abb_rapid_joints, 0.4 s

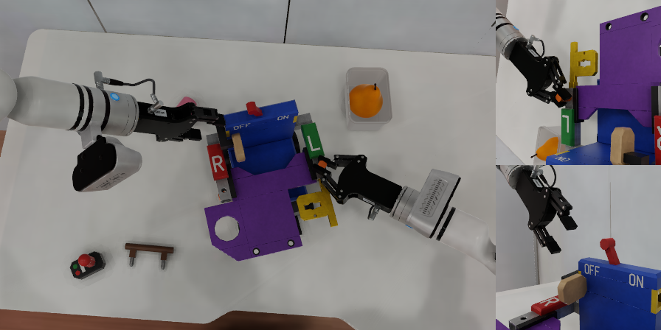R joints 14 109 -88 -48 -66 -67 67, 402 -105 144, 50 83 -24, 86 -51 -1, 13. L joints -46 -80 107 64 77 70 -29, 433 92 236, 17 -69 -71, -16 69 -71, 53. Camera 160 18 920, 30 1 -95, 2 -100 0
T_ROB_R: MoveAbsJ [14.2,109.5,-87.5,-48.3,-66.0,-66.9,66.7], vmax, fine, tool0;
T_ROB_R: g_MoveTo 13.3;
T_ROB_L: MoveAbsJ [-46.0,-80.3,107.3,64.4,77.3,69.8,-28.6], vmax, fine, tool0;
T_ROB_L: g_MoveTo 52.5;

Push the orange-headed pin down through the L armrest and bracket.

T_ROB_R: MoveAbsJ [14.6,109.6,-87.3,-47.3,-65.7,-67.3,66.0], vmax, fine, tool0;
T_ROB_R: g_MoveTo 26.6;
T_ROB_L: MoveAbsJ [-45.5,-79.7,107.4,65.1,77.5,70.2,-27.6], vmax, fine, tool0;
T_ROB_L: g_MoveTo 47.9;
